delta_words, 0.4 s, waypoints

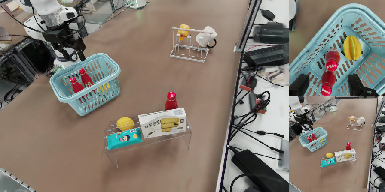R -388 475 679, 0 100 1, 98 0 -22, 64. Camera 727, -8 75 65, 99 11 0

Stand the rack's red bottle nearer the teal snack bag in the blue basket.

done
